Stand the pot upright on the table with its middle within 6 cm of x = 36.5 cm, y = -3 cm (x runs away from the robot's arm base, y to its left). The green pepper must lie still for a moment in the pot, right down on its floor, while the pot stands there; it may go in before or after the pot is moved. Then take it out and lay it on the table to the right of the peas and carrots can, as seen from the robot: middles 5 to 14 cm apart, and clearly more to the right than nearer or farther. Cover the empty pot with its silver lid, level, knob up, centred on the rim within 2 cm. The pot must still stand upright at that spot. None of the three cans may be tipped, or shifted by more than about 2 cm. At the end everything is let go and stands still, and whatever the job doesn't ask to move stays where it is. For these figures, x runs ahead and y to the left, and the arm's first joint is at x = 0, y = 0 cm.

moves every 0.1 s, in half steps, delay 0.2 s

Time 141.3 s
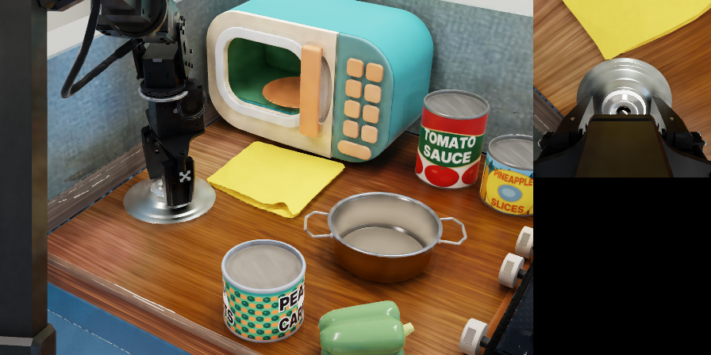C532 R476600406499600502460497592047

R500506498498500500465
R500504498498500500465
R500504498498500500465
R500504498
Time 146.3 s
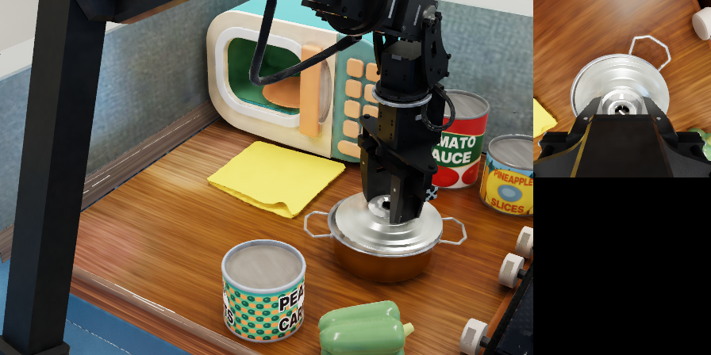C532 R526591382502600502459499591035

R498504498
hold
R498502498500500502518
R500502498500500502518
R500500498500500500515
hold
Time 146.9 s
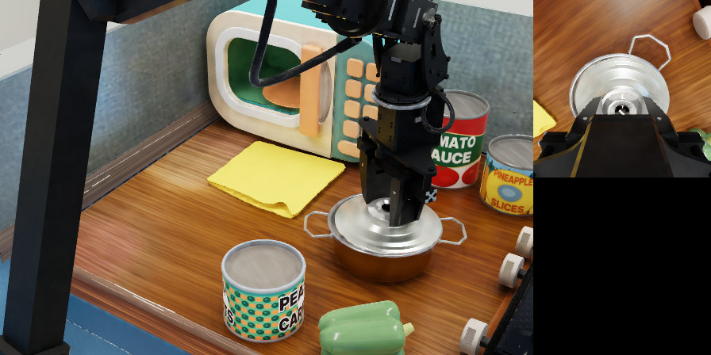C532 R526591382501600501459499591043

R502486502
R502474500
R497454496
R493438491
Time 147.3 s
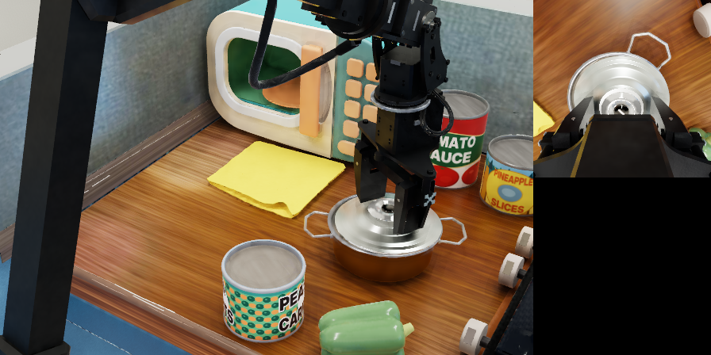C532 R526591381501600501459500591051

R488436484
R487438482
R487456482
R488470484
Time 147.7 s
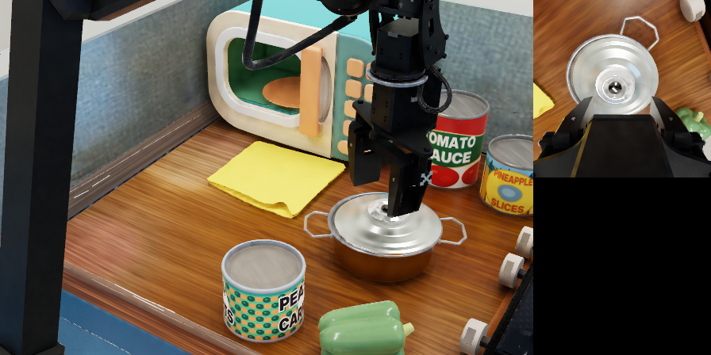C532 R524584379499600499459501591051

R492482489
R495488495
R495494497
R497494496
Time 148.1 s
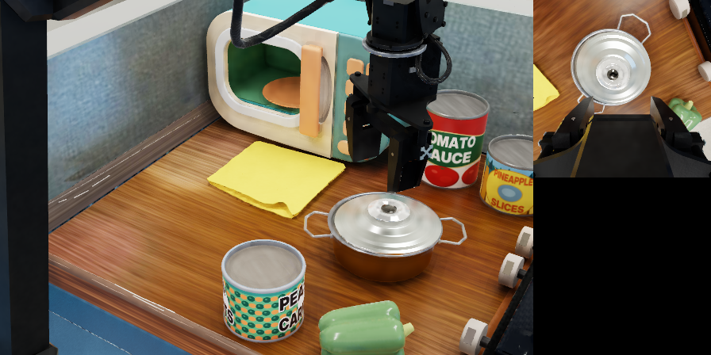C532 R523579377501600501459499591051

R497494496
R495494497
R498494498
hold
hold
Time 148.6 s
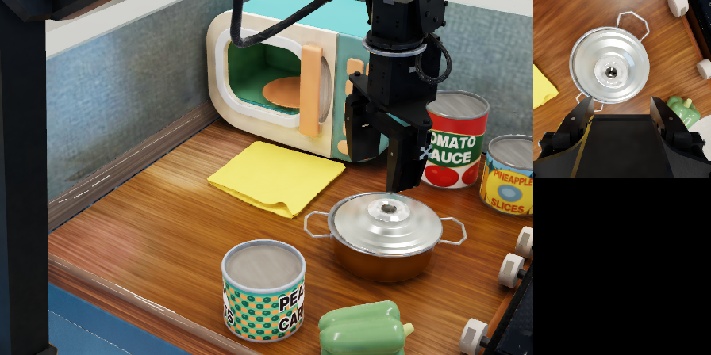C532 R523578377501600501459500591051

hold
hold
hold
hold
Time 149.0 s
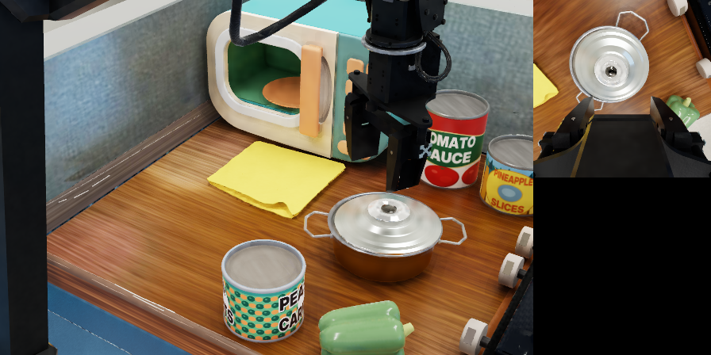C532 R523578377501600500459500591051

hold
hold
hold
hold
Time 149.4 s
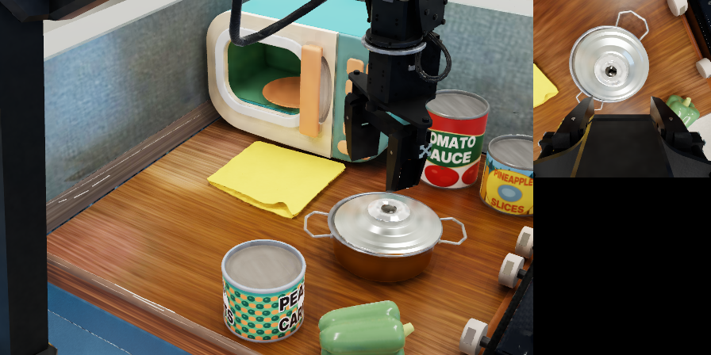C532 R523578377501600500459500591051

hold
hold
hold
hold
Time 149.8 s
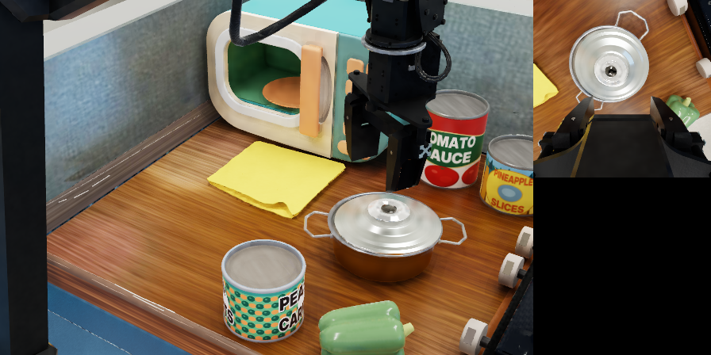C532 R523578377501600500459500591051

done
